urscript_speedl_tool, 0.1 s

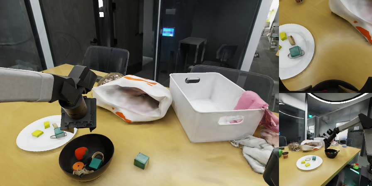R -195 380 444, -15 77 62, 98 5 18, 55. Camera 483, 1 46 89, 100 -1 0

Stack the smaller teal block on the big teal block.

speedl(in_tool([0.097, -0.152, 0.144, 0.38, 0.09, -0.48]), a=5)
rq_move(63)
